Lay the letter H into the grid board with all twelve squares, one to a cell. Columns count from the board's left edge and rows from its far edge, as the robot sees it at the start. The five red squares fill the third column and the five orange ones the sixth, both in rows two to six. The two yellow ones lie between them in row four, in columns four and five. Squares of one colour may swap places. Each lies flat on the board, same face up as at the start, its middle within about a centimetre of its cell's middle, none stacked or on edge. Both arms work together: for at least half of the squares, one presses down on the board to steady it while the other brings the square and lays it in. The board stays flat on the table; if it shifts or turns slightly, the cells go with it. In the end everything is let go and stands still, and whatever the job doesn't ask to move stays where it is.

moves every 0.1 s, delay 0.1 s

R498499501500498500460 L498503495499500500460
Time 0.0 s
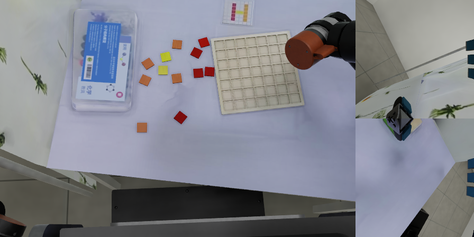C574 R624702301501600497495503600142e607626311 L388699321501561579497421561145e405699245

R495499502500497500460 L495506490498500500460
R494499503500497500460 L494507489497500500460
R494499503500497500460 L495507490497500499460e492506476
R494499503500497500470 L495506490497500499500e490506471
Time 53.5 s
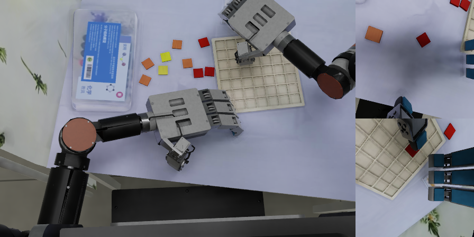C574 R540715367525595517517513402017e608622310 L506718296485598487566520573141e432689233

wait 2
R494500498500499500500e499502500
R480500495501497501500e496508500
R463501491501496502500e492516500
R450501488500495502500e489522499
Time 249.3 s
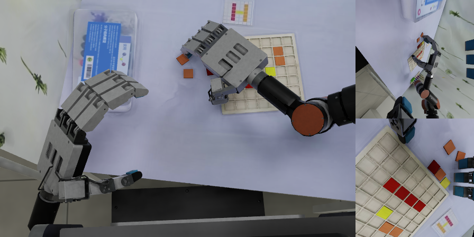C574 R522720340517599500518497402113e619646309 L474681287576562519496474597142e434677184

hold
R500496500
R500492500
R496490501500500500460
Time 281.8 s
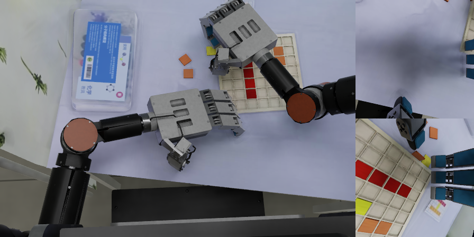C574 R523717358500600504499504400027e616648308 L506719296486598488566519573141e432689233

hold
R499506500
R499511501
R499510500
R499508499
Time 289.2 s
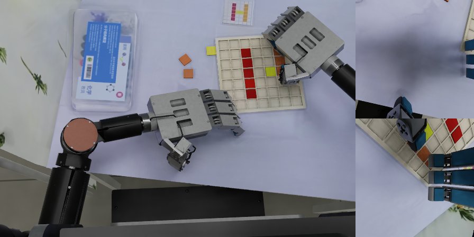C574 R567718355525595516513513402017e616618310 L506719296486598488566519573141e432689233

R493489496
R495491497
R498496500
hold
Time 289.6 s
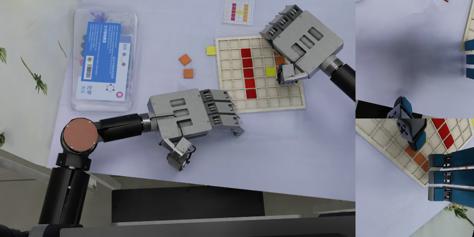C574 R565715353525595516513513402017e615615310 L506719296486598488566519573141e432689233

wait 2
R495500500500499500500e498502500
R479501499500497503500e497506501
R458501498500494506500e494514502
R443500498500492508500e492519502
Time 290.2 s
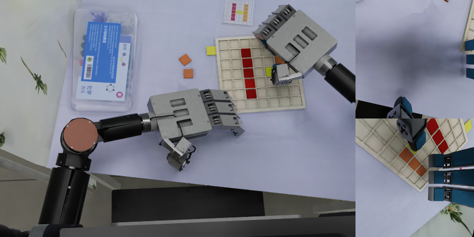C574 R558715353521596517516514402017e614617310 L506719296486598488566519573141e432689233

R434497499500492511500e491524501
R430493502500492512500e490527501
R434492506500494511500e489530499
R442491512501497510500e489532498
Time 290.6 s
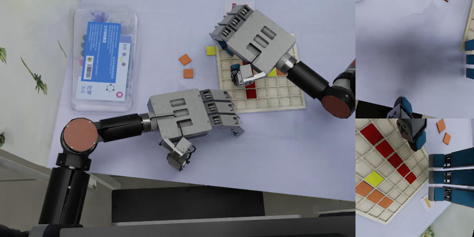C574 R529713352504598519526517405017e610628310 L506719296486598488566519573141e432689233

R452493517501500510500e489534496
R467499522500503508500e490534494
R481506525498506505500e492531493
R492512526497507503500e493529492
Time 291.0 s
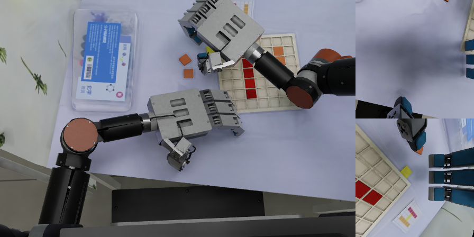C574 R510712360492598519523520405018e606642308 L506719296486598488566519573141e432689233

R502518523496508501500e494526492
R509520519496508500500e496521492
R509518513497506500500e497516494
R506512506498503499500e498509496
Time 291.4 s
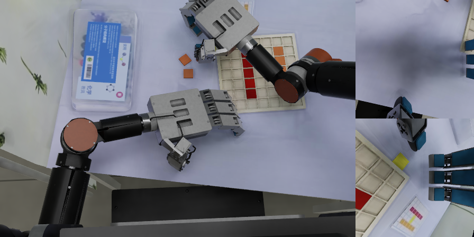C574 R511719370493599515512516402018e604652305 L506719296486598488566519573141e432689233

R501504501e499503499
hold
hold
hold
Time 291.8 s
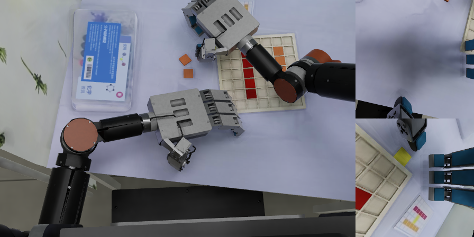C574 R512721371494599514511514402018e603654304 L506719296486598488566519573141e432689233

hold
R501505500
R502510499
R502508499
R501505500
R502502500
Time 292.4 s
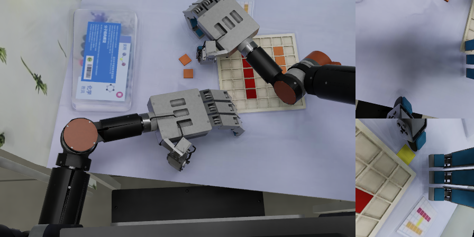C574 R513724370493599513511514402018e602655303 L506719296486598488566519573141e432689233

R504500500
R505500500
R504500500
R502499501
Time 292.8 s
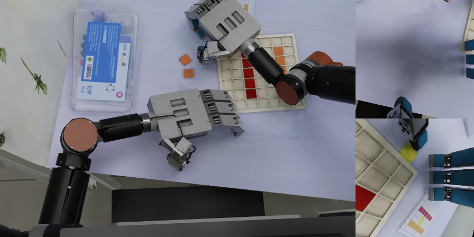C574 R514725370493599513511514402017e603655303 L506719296486598488566519573141e432689233

R501498501
R501496500
R501493500
R502492501
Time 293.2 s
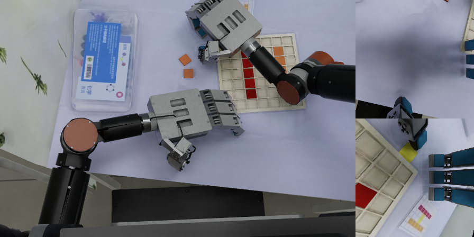C574 R514723370494599513511514402018e605654304 L506719296486598488566519573141e432689233

R503493501
R505493501
R506493501e505490504
R507495501e504491504
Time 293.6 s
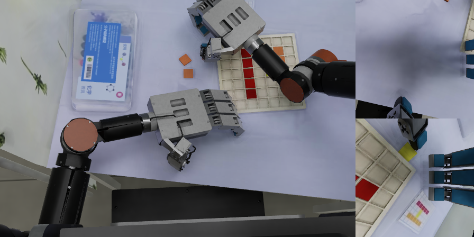C574 R516720370493599513511514402018e607652305 L506719296486598488566519573141e432689233

R507496500
R507497500
R507498501
R506499501
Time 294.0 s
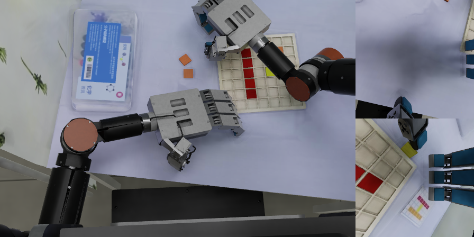C574 R519718371493599513511514402018e610649307 L506719296486598488566519573141e432689233

R505500501
R503500500
hold
R501499501
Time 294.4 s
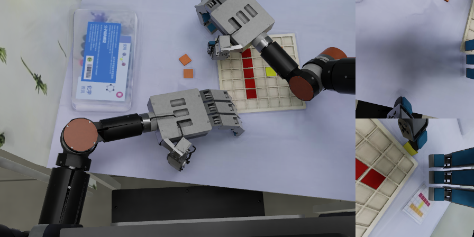C574 R520718371494599513511514402017e611649307 L506719296486598488566519573141e432689233

R500497501
R500496500
R501495500
R501497498499502500512
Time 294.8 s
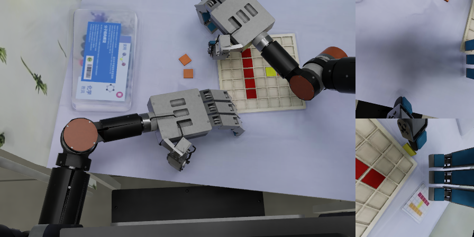C574 R520717371494599513511514402018e612648307 L506719296486598488566519573141e432689233

R501500496497503499512
R501501495497503499506
R501500496498503499500
R501501496498502499500
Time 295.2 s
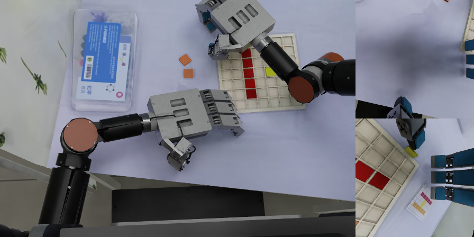C574 R521717369496599511507511401027e613648308 L506719296486598488566519573141e432689233

R501500497498501500500
R501500498498502500500
R501500498
R500500497499501499500
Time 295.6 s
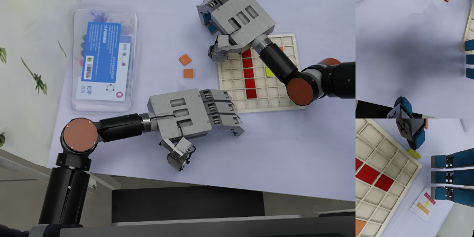C574 R521717368497600508504508400028e614648308 L506719296486598488566519573141e432689233

R501500497498502499500
R501499497
R501500498499501499500
hold
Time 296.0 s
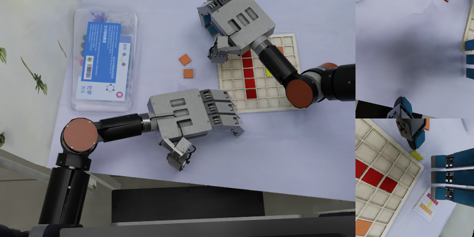C574 R522717367499600506502506400028e614648308 L506719296486598488566519573141e432689233

R500500498499501500500
R500500497498502500500
R500500498
R500500499499501499500
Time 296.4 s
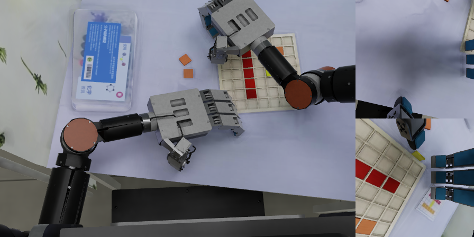C574 R522718366499600504500504400028e614647308 L506719296486598488566519573141e432689233

R501498499e498494502
R500496499
R500497500
R500499501
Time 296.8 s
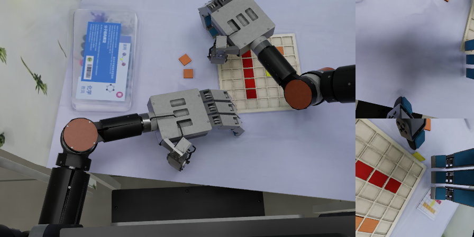C574 R522717365500600503499503400028e613646308 L506719296486598488566519573141e432689233

hold
hold
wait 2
R500505500
R499510501
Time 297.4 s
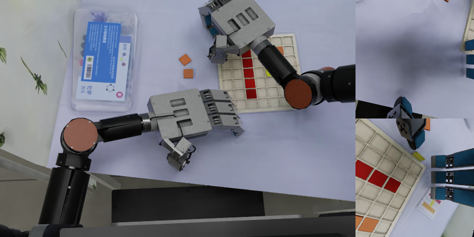C574 R522717366500600503499503400028e613646308 L506719296486598488566519573141e432689233

R499511501
R500509500
R500508499
R500505499
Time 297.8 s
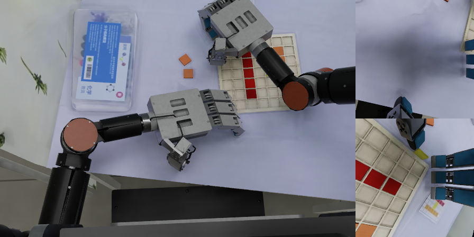C574 R522721366500600503499503400028e612648307 L506719296486598488566519573141e432689233

R500502500500500500493
R500502500500500500493
R499501500500500500485
R499500500500500500488
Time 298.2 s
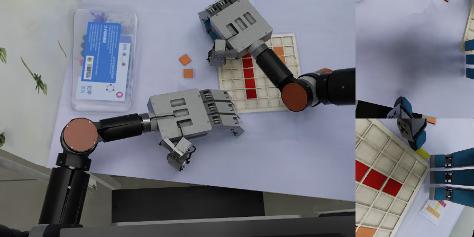C574 R522722366500600504499504400013e612649307 L506719296486598488566519573141e432689233

R500500499
hold
hold
hold
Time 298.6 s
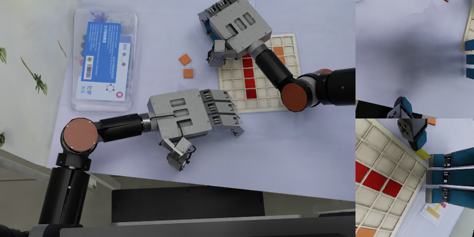C574 R522722366500600503499503400012e611649307 L506719296486598488566519573141e432689233

hold
R500495500
R500491500
R500488501500500492500
R500487501499500484500
R498485499499501484500
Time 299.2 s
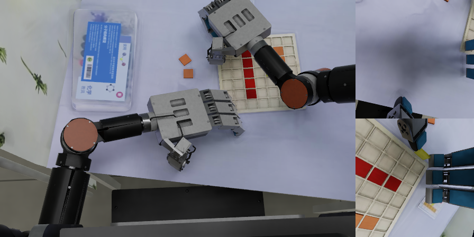C574 R523719366510599503499504400011e611645308 L506719296486598488566519573141e432689233

R498485499499501484500
R497492499499500492500
R497497500
hold
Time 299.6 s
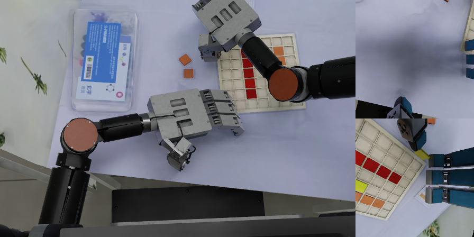C574 R522714366527596503499503400011e605638309 L506719296486598488566519573141e432689233

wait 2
R499499498e500498500
R499499492501498500500e499493501
R501499485502497501500e500487502
R507501481502497501500e500482502
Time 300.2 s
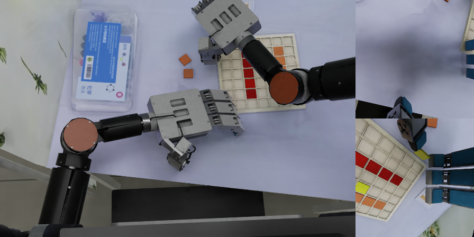C574 R522714363527596504501504400011e605636309 L506719296486598488566519573141e432689233

R515505478501497499500e500478501
R525507478500497498500e500476501
R535508480e501476500
R543508485501500497500e501477499
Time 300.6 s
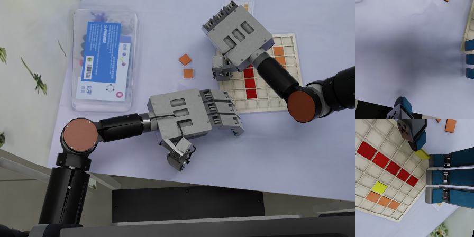C574 R530717353526597505504504400011e605627310 L506719296486598488566519573141e432689233

R546507489501501496500e501480498
R544505492500502496500e502483498
R537503496500502497500e502487499
R523501499e501492499
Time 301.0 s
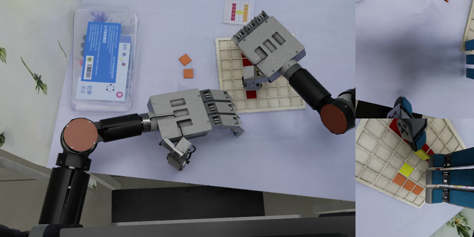C574 R550719349530595505502505400011e606619309 L506719296486598488566519573141e432689233

R508500500e501497500
hold
hold
hold
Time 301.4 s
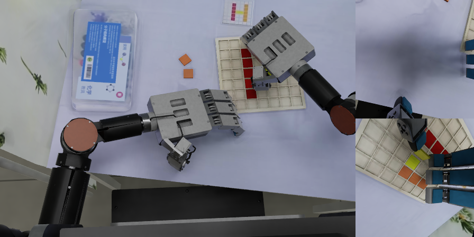C574 R553719350530595505502505400011e606618309 L506719296486598488566519573141e432689233

hold
R500504500
R500509500
R500507500
R500504500
hold
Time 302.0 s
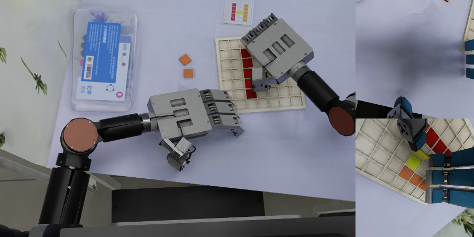C574 R553722350530595505502505400011e606619309 L506719296486598488566519573141e432689233

hold
R500500499500500500522
R500500499500500500522
R500499500500500500510
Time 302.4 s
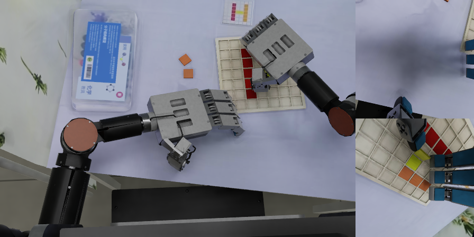C574 R553722350530595505502505400024e606620309 L506719296486598488566519573141e432689233

hold
R500497500
R500495500
R500496505503497501488
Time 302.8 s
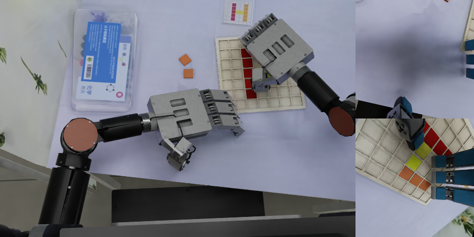C574 R553721349530595505502505400029e606619309 L506719296486598488566519573141e432689233

R500499510505493502488
R502501511505492501500
R502500511506493501500
R501504507503496501500
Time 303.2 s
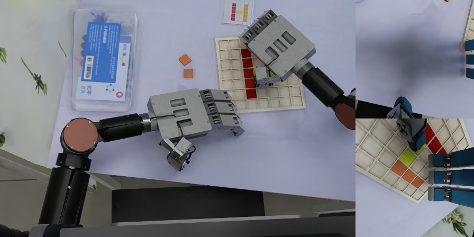C574 R552720354526595516513513402017e608621309 L506719296486598488566519573141e432689233

R501508503
R502504502
R503501500
R503501500
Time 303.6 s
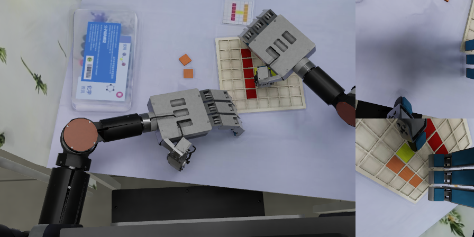C574 R553722355526595517514514402017e608623310 L506719296486598488566519573141e432689233

R503501500
R503498500
R502496500
R497492499
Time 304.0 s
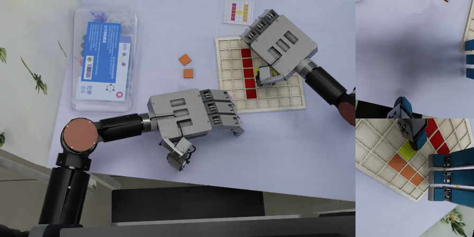C574 R554722355526595517514514402017e609623310 L506719296486598488566519573141e432689233

R494489497
R493488496
R493488495
R493488496
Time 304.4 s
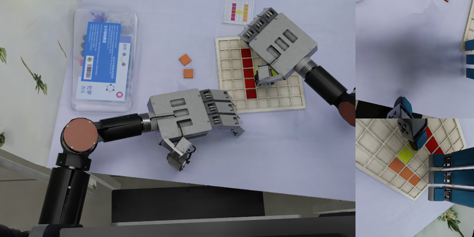C574 R552718353526595517514513402017e608619309 L506719296486598488566519573141e432689233

R495491497
R498496499
hold
hold
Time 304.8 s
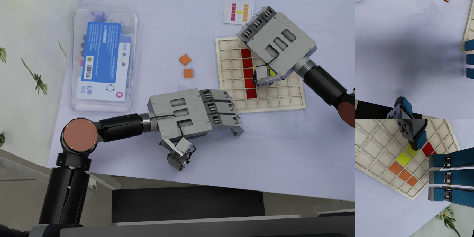C574 R550715352526595517514514402017e607617309 L506719296486598488566519573141e432689233

hold
R496500501e499502500
R486503502500498500500e495506500
R473506503501496501500e490511500
R462507505501495501500e486516499
R454508506501494501500e483518498
